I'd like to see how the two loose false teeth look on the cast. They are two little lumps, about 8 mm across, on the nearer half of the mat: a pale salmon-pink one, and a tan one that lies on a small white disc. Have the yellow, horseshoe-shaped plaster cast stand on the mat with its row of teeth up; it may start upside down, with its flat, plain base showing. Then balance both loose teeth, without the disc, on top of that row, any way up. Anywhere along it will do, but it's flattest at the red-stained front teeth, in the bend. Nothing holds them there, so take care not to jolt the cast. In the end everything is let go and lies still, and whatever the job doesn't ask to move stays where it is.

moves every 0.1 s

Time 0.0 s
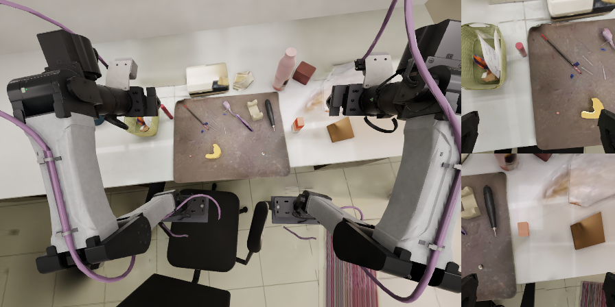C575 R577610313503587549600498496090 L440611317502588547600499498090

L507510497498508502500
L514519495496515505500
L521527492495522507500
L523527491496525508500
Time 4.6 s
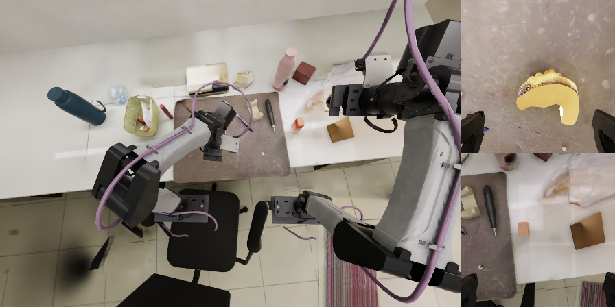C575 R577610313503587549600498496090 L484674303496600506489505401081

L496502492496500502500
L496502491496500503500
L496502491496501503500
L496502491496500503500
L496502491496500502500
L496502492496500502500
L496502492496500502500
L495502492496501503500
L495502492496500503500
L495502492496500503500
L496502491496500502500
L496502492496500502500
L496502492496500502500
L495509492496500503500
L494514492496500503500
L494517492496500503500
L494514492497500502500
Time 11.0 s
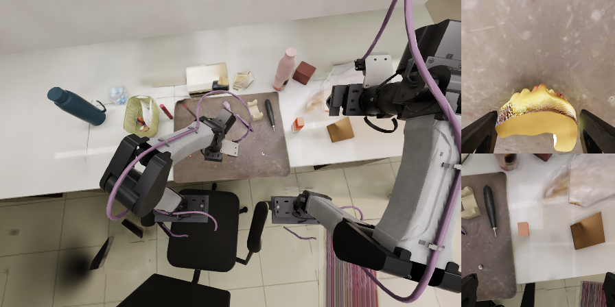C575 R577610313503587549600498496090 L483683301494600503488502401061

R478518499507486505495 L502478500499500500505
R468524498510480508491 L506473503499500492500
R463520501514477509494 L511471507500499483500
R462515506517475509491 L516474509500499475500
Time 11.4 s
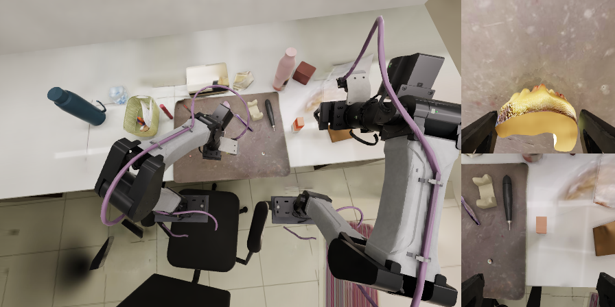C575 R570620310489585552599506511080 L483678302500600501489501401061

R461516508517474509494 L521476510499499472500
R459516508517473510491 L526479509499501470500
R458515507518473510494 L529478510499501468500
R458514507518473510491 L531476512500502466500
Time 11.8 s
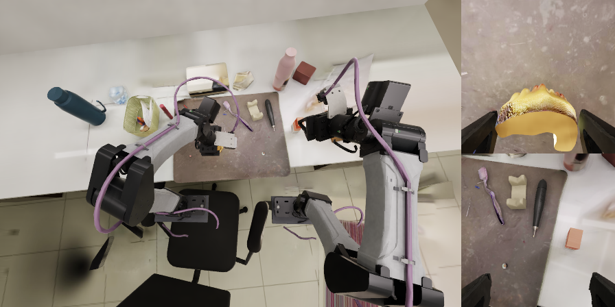C575 R559630310469577556593514533069 L486674304524597498493500400061

R458513506519473510494 L531475512501501466500
R458513506519473510491 L531474512502502465500
R458513504519473511494 L531473512502502465500
R458512503519473511491 L531473511502502465500
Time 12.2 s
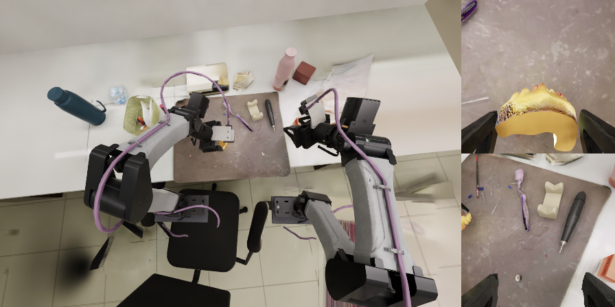C575 R548639310449567554581518555059 L491670307549587497495500400061

R458511503520473511494 L531473511501501465500
R458512503520473511491 L530474510500501465500
R459513502519473511494 L528474511500501465500
R459513502519473512491 L527473511500501465500
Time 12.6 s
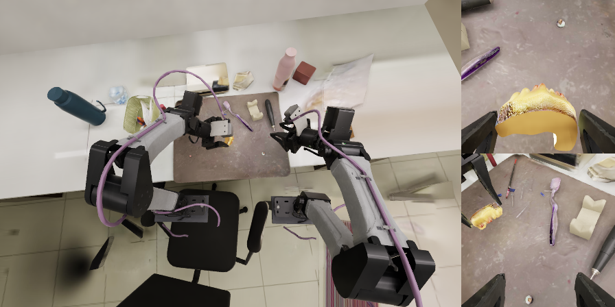C575 R537648309430554547564518575048 L497666310571570497496500400061

R460512501520473512494 L527471511501501465500
R462510501519475512491 L526471511500501466500
R467506501519478511494 L523472511500501469500
R472501501518481510500 L519473510500501472500
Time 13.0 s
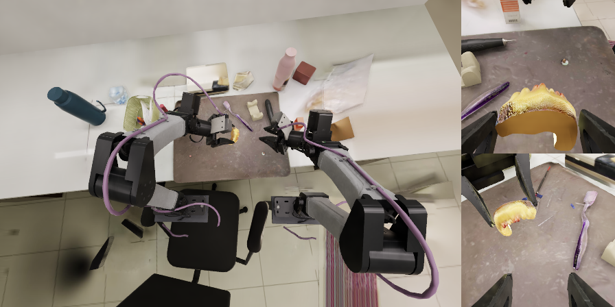C575 R527656309417543535545515588039 L503663312587550497497499400061

R480496501515486507500 L514477508501501479500
R483496499512488506495 L512478506501501481500
R485497498510489506495 L510479506501501483500
R485502495508489506500 L509481505501501484500
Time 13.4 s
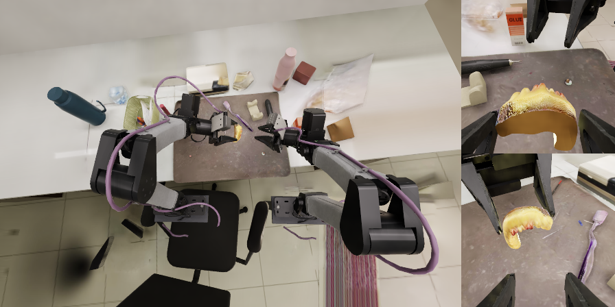C575 R523657310412536531536508593035 L505660314592538498498499400061

R487503494506490505500 L508483505501501485500
R488501494506491505500 L507483504501501486500
R488500495506491504500 L507483504501502487500
R488502494505491504500 L507483504501502488500
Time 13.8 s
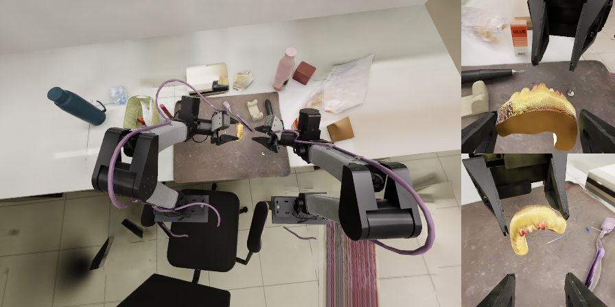C575 R520658310409532527530505595035 L507659315595530499499498400061

R489502494504492504500 L506483504502502488500
R492500494503493504500 L505486502501503490500
R494498495503495503500 L504487500502503492500
R495498494502496503500 L503487500502503494500
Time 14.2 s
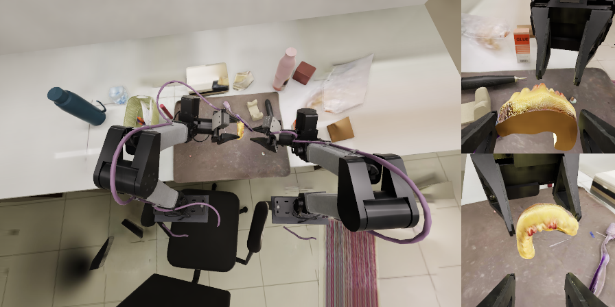C575 R519659310408530525527502596035 L508658316597526499500498400061

R496498494501496502500 L503488500502503494500
R496499493500496502500 L503489499502503495500
R496500493500496502500 L503489499502503495500
R496500494499496502500 L502489498502503495500
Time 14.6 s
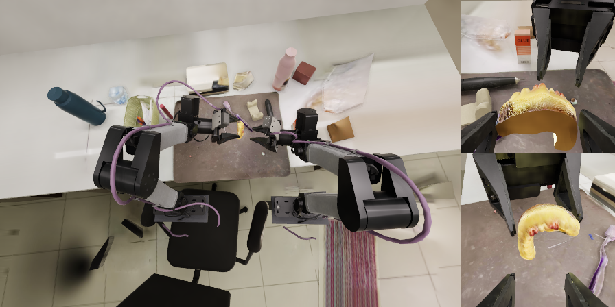C575 R519659310408530525527501596035 L508658316597526500500498400061

R496500494499496502500 L502489498502503495500
R496500494499496502500 L502489498502503495500
R496499494499497502500 L502489498502503495500
R496499494499497502500 L502489498502503495500
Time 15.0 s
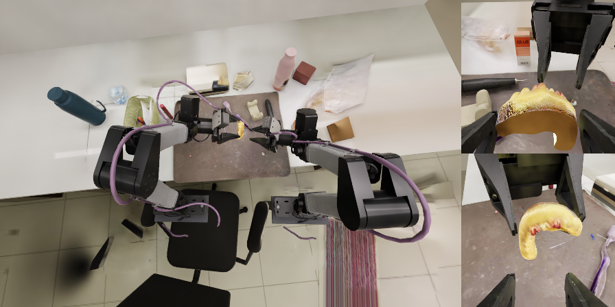C575 R519659310408530524526502597035 L508657316597525499499498400061

R497499495500497502500 L502491499502503496500
R498499496 L502493499502502497500
R498500496 L501495500
R498500496 L501497501
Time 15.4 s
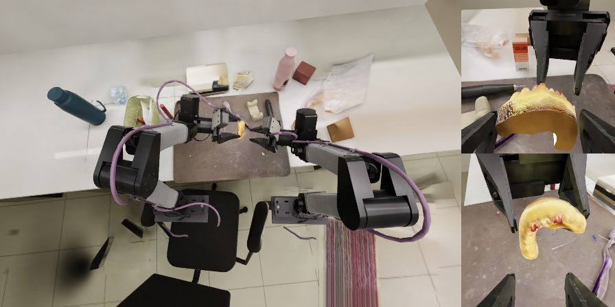C575 R518659309407529524525502597035 L508656315598522498498499400061

R498500496 L500498500
R498499496
R498500496
R498500496
R498500496
R498500496
R498500496
R498500496
R499500496
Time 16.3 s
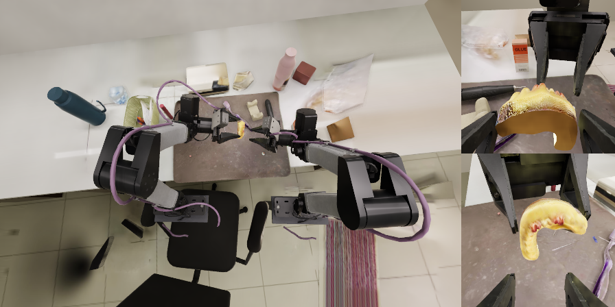C575 R518658309407528523524502597035 L508655315598521497497499400061

R499501497
R499501497
R500501498
R491504499499495501500
R485506500499491502500
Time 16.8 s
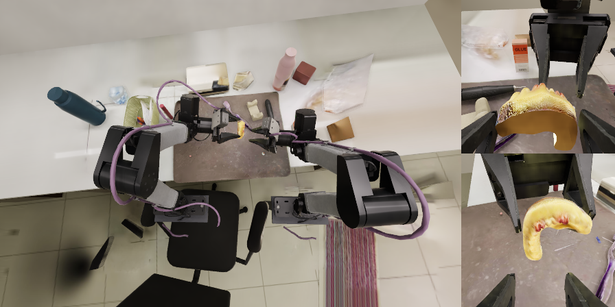C575 R517660308406528520522504597035 L508655315598521497497499400061

R483505502500490503500
R484499505503491504500
R486495505504492504500
R487495504504493503500
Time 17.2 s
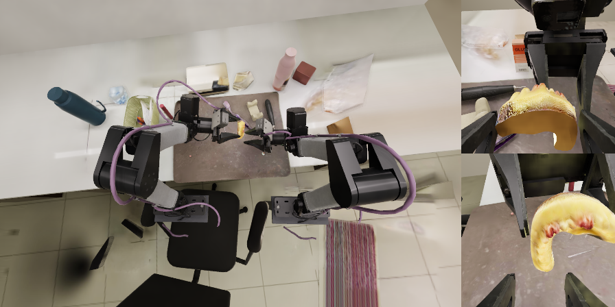C575 R512662308404526511513506599035 L508655315598521497497499400061

R492494505503495503500
R493495504503496502500
R492496504502496502500
R490497503502495502500
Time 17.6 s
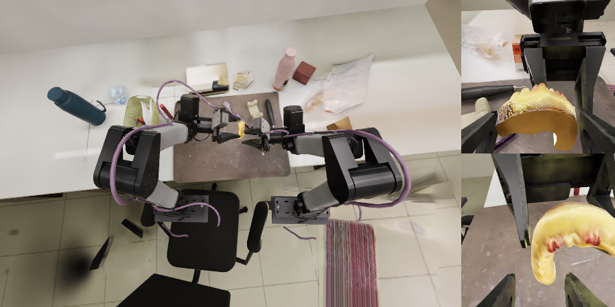C575 R510662308403525507509505599035 L508655315598521497497499400061

R490498504502494503500
R493497504502496502500
R496496504502497502500
R498495503503499501500
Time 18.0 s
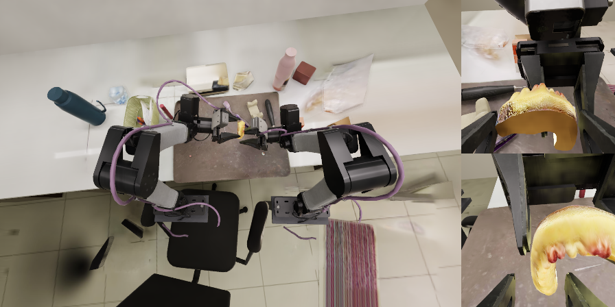C575 R508663308403523504505505600035 L508655315598521497497499400061

R498495503
R498496503
R498497503
R499497503
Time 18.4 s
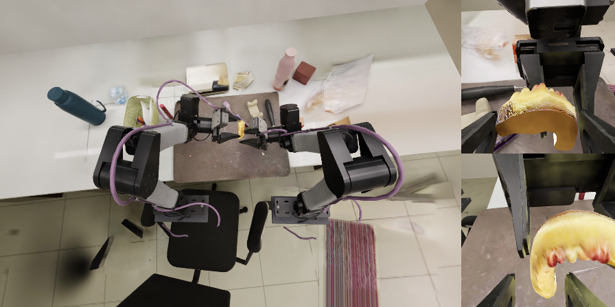C575 R508662309403523504505504600035 L508655315598521497497499400061

R499497502
R499497502
R499498502
R499497502
R499497502
R499498502
R499498502
R499497502
R499498502
R499498502
R499498502
R499498502
R499498502
R499498502
R499498502
R499498502
R500498502
R500498502
R500498502
R500499502
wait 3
R500499501499500501495
R500499501499500500495
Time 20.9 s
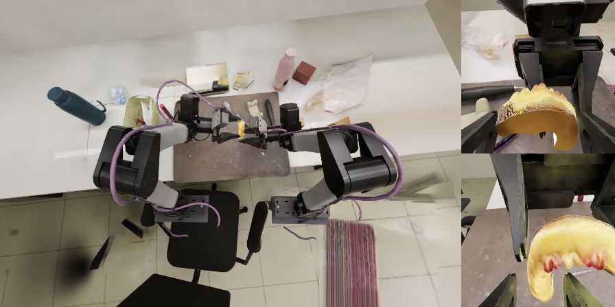C575 R508662309403523504505503600032 L508655315598521497497500400061

R500499500499500500490
R500500500499500500490
R500500499499500500490
R501501499499500500490
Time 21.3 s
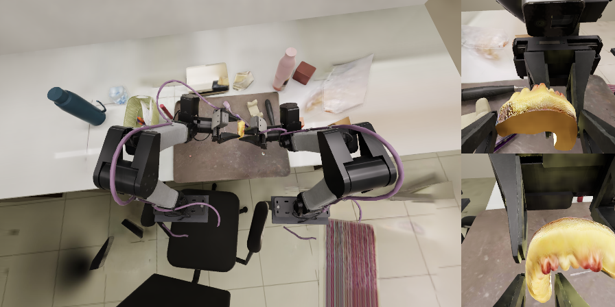C575 R507661309403522504504503600019 L508655315598521497497500400061

R501501499499500500490
R501501500499500500492
R501500500499500500495
R501501500499500500495
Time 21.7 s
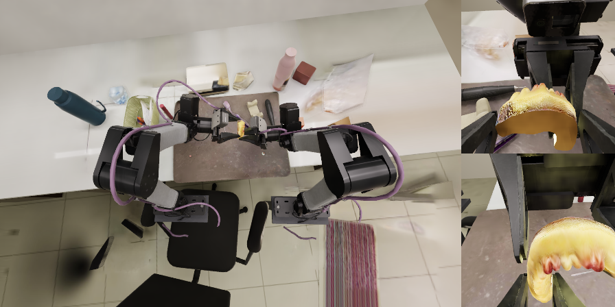C575 R507661309403522504504503600017 L508655315598521497497500400061

R501501500499500500505
hold
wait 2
L501500500499500500519
L501500500499500500519
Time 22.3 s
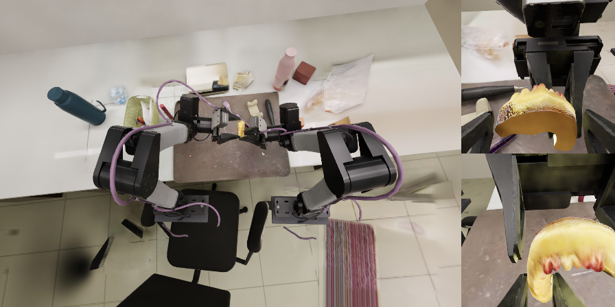C575 R507662309403522503504503600017 L508655315598521497497500400067

L501500500499500500512
hold
hold
hold
L487497501
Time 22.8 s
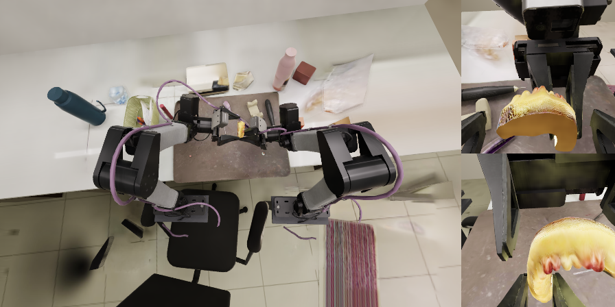C575 R507662309403523503504504600017 L508655315598521497497499400078

L474495501
R498501498499502493500 L466491500499497502500
R496505496497504486500 L465489496499494503500
R495507495495506479500 L470491486495490507500
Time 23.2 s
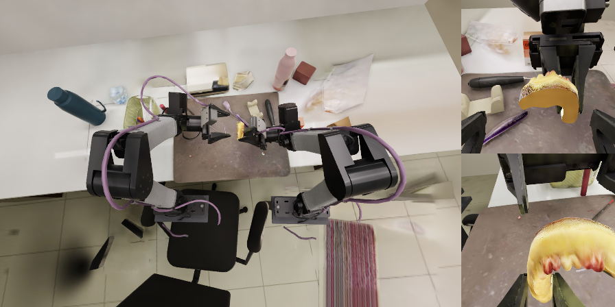C575 R507662308404528503505506600017 L498652317597523503504499400078

R495509494494508475500 L473492484493486509500
R497514494493509472500 L474496484491482512500
R500518494491511471500 L473500489488479513500
R502519494490511470500 L472503492486477514500
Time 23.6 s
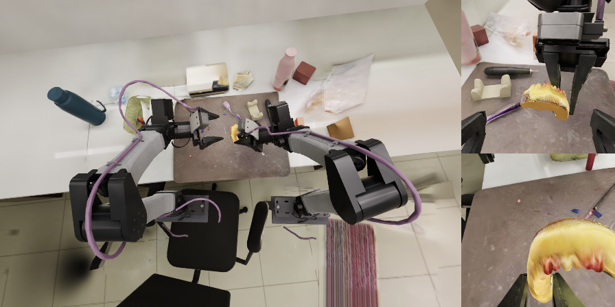C575 R503663305413549504510509599017 L490646312594530518519499402078

R503518495490512470500 L471505493485475514500
R504517495491512470500 L470506493484475515500
R504516495492513470500 L470506492484474515500
R506515495492513470500 L469507492483474514500
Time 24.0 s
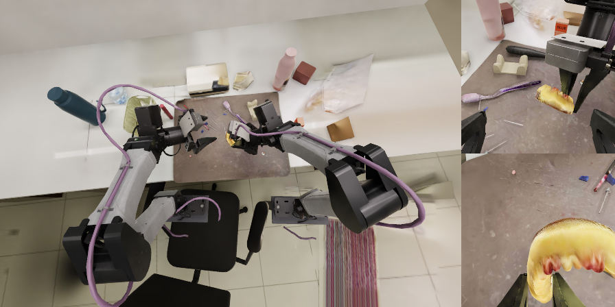C575 R501667303429570503518514597017 L482642310583542536541496409078

R507513496493513470500 L468508491483474514500
R507512497493513470500 L466508491483473514500
R508515495492513469500 L466506491484473514500
R510518493492513468500 L465502492485473515500
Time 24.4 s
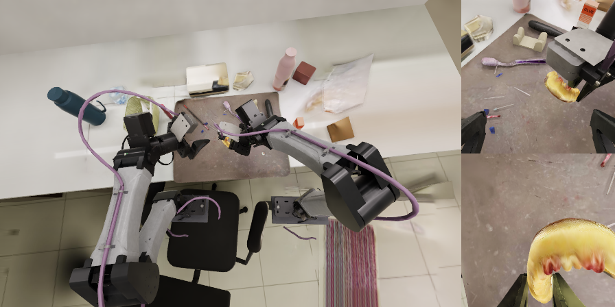C575 R498669301448586502528515595017 L475641307568555548562493422078

R512518492492513468500 L464498493487473515500
R512516492493513468500 L463498493487473515500
R512514493493513469500 L462499492487472515500
R511513492494513469500 L462498491487472515500
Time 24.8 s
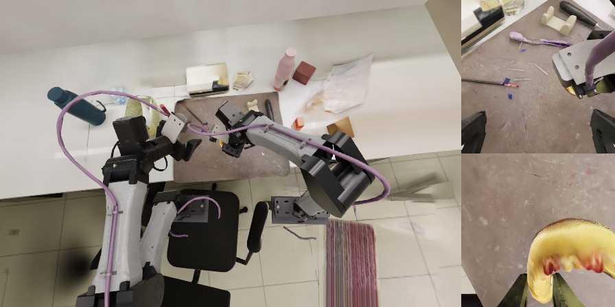C575 R496672299469595498537514592017 L467638304551565556577495436078

R512513491494512468500 L462497491487472515500
R513513490494512468500 L470499493490479512500
R515512490494511468500 L479502496493486508500
R518511490494511467500 L486504498495492506500
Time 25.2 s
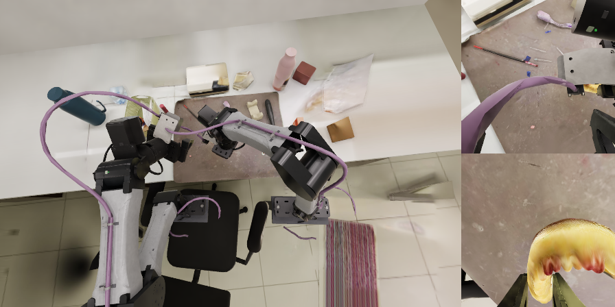C575 R493676297495599491549510587017 L460637302532574559588498453078

R518509491494510467500 L490502500497495504500
R519510492496508473500 L492500501499496504500
R521511492498506480500 L493499502499497504500
R523509493499504485500 L493499503500497504500
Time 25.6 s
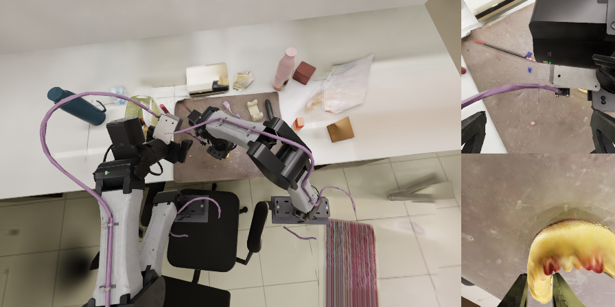C575 R493680296512598485556506583017 L459638301531575558589498455078

R519507496501502488500 L493499503500497504500
R516509497501501490500 L494498503500497503500
R516510497501500490500 L494498503500498503500
R515509497501500491500 L494498503500498503500
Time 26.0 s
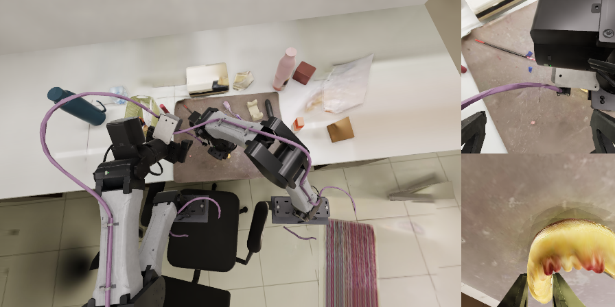C575 R494682296514598484557505582017 L459638301531575558589498455078

R514510497501500492500 L494498503500498503500
R514511498502500492500 L495498503500498503500
R514510497502500492500 L495498503500498503500
R514509497501499492500 L494498503500498503500
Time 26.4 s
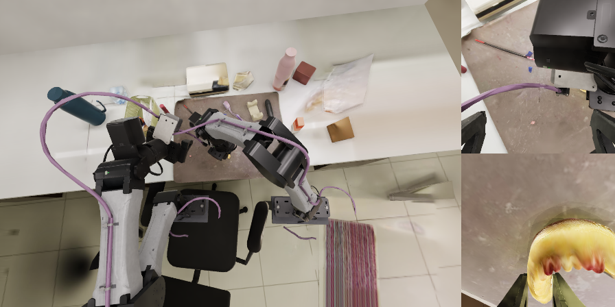C575 R494683296514598484557505582017 L459638301531575558589498455078

R514507497501499492500 L494498503500498503500
R514506497501499492500 L494498503500498503500
R514505497501499492500 L495498503500498503500
R514505497502499492500 L495498503500498503500
R514505497502499493500 L495498503500498503500
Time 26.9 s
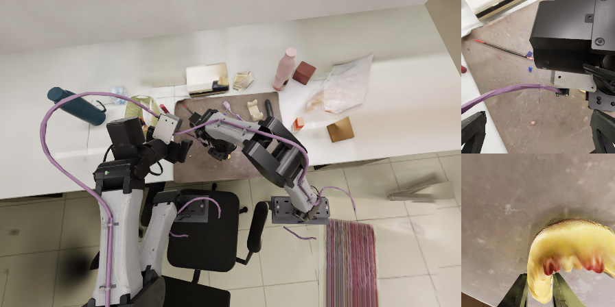C575 R494684296515598484557505582017 L459638301531575558589498455078

R514505498502499493500 L494498503500498503500
R515504498501500492500 L494498503500498504500
R514503498501500492500 L494498503500498504500
R514503498501500492500 L494498503500498503500
R514503498501500492500 L494498503500498503500
R514503498501500492500 L494498503500498503500
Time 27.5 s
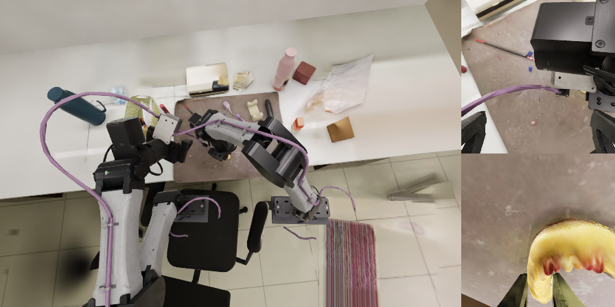C575 R494684296515598484557505582017 L459638301531576558590498455078

R514503498501500492500 L495498503500498503500
R514503498501500493500 L495498503500498503500
R512502498501500494500 L495498503500498503500
R510502497500500495500 L495498503500498503500
